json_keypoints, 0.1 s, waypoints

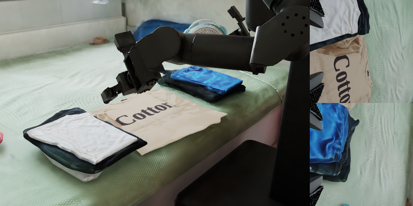R 377 -340 175, 79 21 -58, 26 -96 0, 82. L 281 343 165, 72 -32 -62, -33 -94 11, 80. Camera -411 969 527, 61 -69 -38, -75 -66 -1
{"right": {"points": [282.5, -365.5, 244.4, 363.6, -290.6, 174.9, 390.5, -389.4, 175.2]}, "left": {"points": [195.3, 381.3, 239.7, 265.0, 296.0, 170.7, 297.6, 389.8, 160.1]}}

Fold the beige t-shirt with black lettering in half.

{"left": {"points": [196.0, 341.5, 236.3, 267.8, 260.6, 167.1, 298.7, 346.0, 159.3]}}
